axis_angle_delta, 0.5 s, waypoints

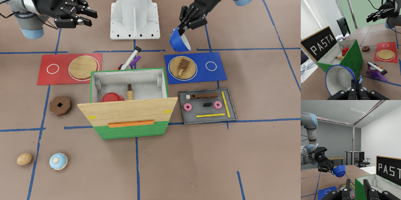R 341 -136 347, 41 91 0, 91 -41 0, 34. L 329 166 273, 53 -67 -52, -85 -41 -33, 4. Camera 844 2 810, -41 7 -91, 6 100 4

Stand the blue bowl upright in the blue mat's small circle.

right position: -0.6 -0.3 0.1; rotation: 0.12 0.04 -0.99 1.0; gripper: 3.4
left position: -5.0 15.7 -11.5; rotation: 1.00 0.08 -0.02 35.8; gripper: 0.0
